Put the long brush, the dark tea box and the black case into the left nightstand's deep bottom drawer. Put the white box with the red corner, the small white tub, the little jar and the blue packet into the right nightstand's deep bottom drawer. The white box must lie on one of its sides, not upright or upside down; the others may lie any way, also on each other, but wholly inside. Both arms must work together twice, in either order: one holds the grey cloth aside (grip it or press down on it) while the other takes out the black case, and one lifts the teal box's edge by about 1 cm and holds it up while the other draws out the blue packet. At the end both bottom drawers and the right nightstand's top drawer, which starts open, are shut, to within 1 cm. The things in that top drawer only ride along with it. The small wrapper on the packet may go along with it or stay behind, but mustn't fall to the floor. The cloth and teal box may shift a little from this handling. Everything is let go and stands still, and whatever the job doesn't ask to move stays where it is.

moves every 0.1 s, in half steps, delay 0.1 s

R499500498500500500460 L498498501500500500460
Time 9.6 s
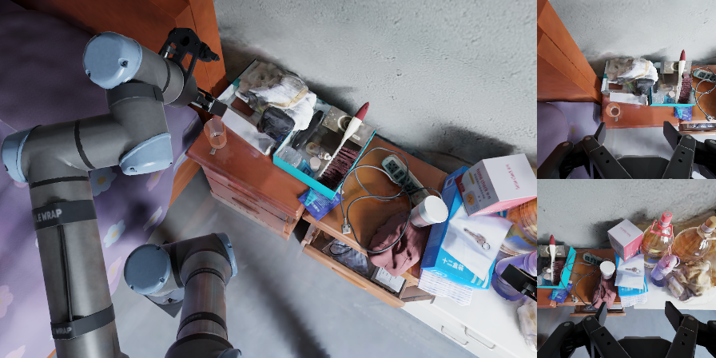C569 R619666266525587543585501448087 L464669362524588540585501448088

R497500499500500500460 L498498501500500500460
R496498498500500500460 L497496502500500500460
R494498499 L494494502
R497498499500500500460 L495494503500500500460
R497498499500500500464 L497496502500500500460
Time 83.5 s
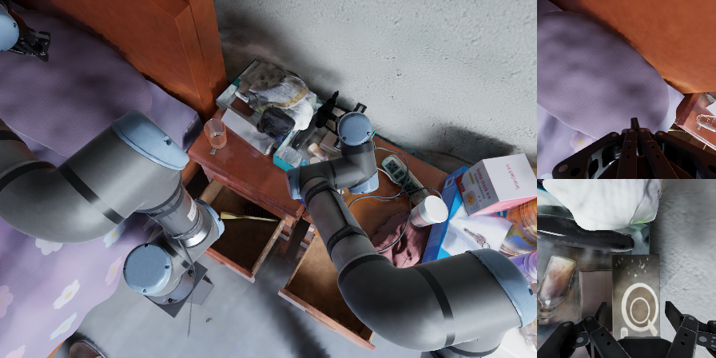C569 R561747391517585551546448572088 L357682400502598522600497506000

R502508506
R499504503
hold
hold
hold
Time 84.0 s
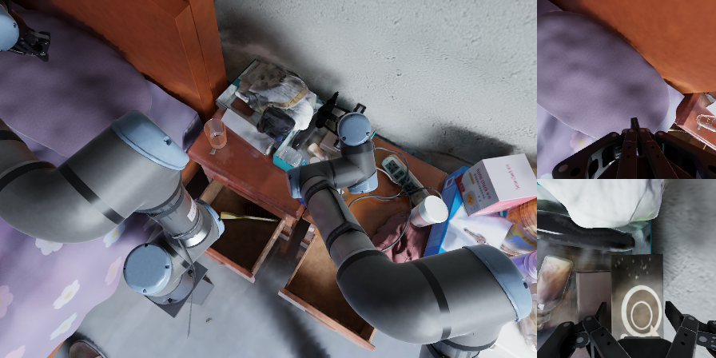C569 R562749392517585551546448572088 L357682400502598522600497506000

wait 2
R500498500500498500460
R500498500500498500460
R500498500500498500460
hold
R502498499500500500460
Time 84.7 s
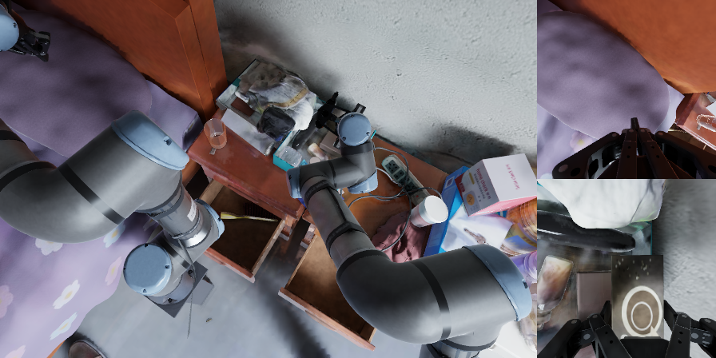C569 R562749392516585551546448572072 L357682400502598522600497506000

R502500499500500500460
R502500499500500500460
R502500499500500500460
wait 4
R500490496
R498482494
R489444483
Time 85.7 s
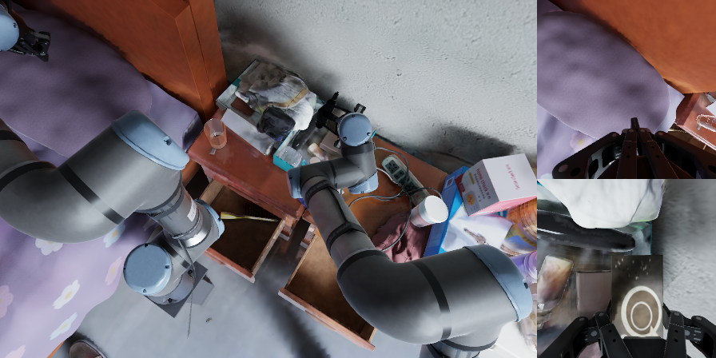C569 R562749392516585551545448572067 L357682400502598522600497506000

R482408471
R465378453
R451358436
R440360422
R432370410
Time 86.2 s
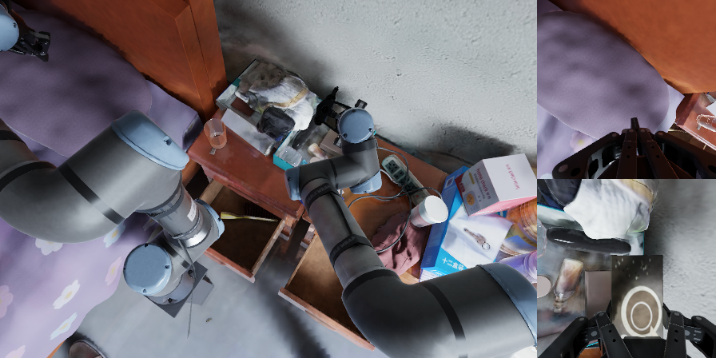C569 R558736386516585551546448572067 L357682400502598522600497506000

R444404429
R461438451
R477464472
R489482486
R493490493
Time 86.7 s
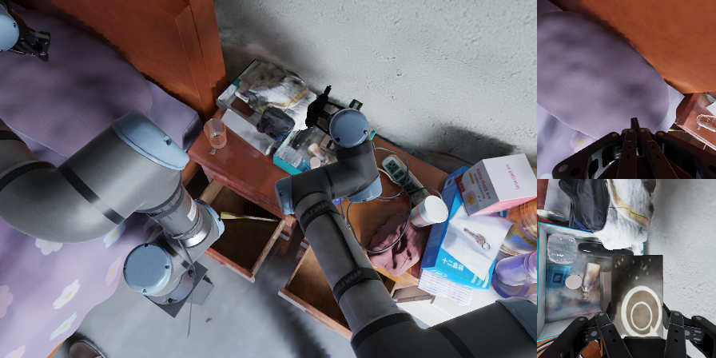C569 R551722377516585551546448572067 L357682400502598522600497506000

R496494498
R497496499
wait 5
R490502495501502502490
R467512478503504508490
R433530453506506517490
R397550419509510528490
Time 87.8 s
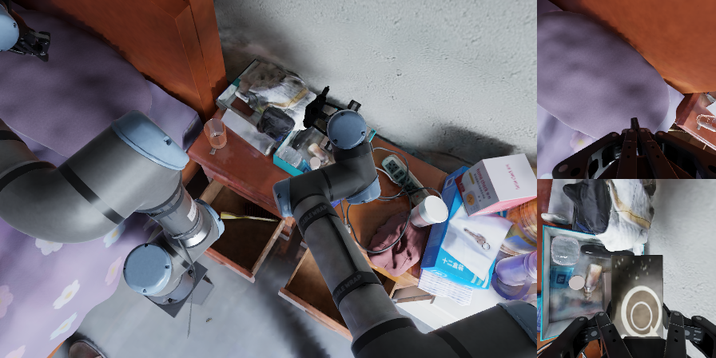C569 R549722376516585551547448572067 L357682400502598522600497506000

R363568381511514538490
R341582343513516549490
R330590307511518557490
R371572341508514545490
R378574319504514550490
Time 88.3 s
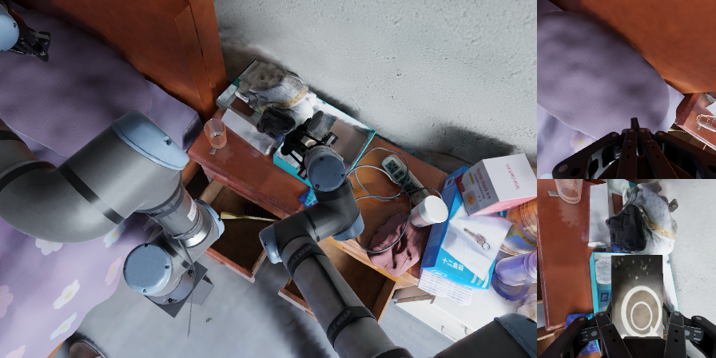C569 R529732358503583555561455565067 L357682400502598522600497506000

R391574302502516554490
R398576276498516559490
R425560318495512548490
R440556312493512548490
R457552316492512546490
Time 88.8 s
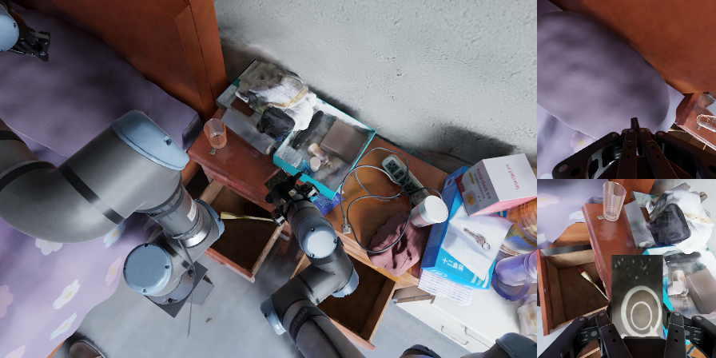C569 R513742329485581557576473559067 L357682400502598522600497506000

R469548320489512545490
R480540337488510541490
R489530373490508533490
R495520415493504522490
R498512449496502512490
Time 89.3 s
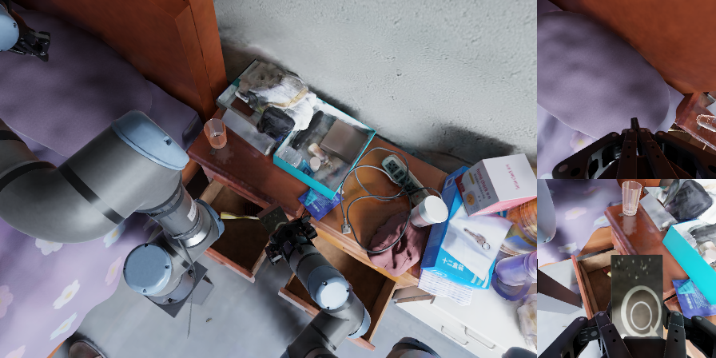C569 R508749304471579554583493555067 L357682400502598522600497506000

R499506472497500507490
R500504486
R500502493
R500502496
hold
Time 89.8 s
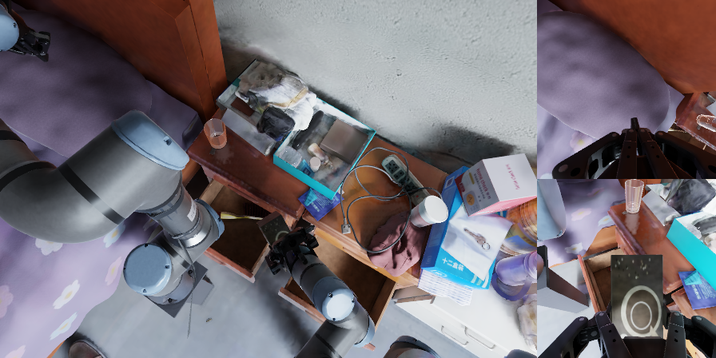C569 R508750300468578554584497554067 L357682400502598522600497506000

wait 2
R496506500497502499490
R483516511493504500490
R466534525488510500490
R443558541481518500490
R423588557474524500490
R405622571467532500490
R392658580461538499490
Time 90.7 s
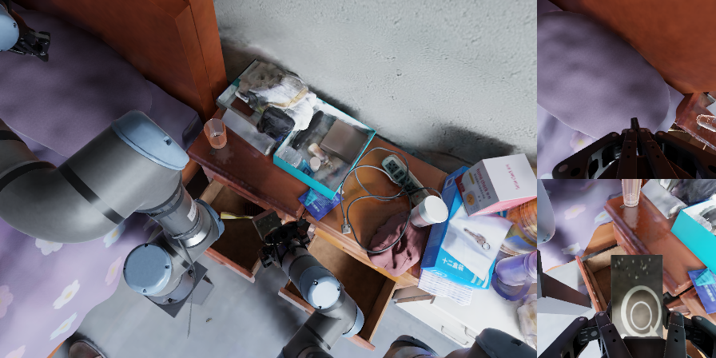C569 R502756304471582550587501549067 L357682400502598522600497506000

R384694582458544498490
R385728579457550497490
R414686558466540496490
R421708551468542495490
R432730542467544493490
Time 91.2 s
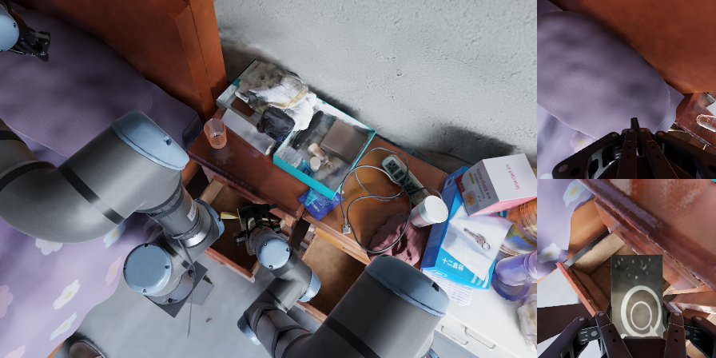C569 R486783316482591537596508528067 L357682400502598522600497506000

R439762535466550491490
R456714524471540492490
R465726513473540491490
R476730504475540490490
R485736495475540487490
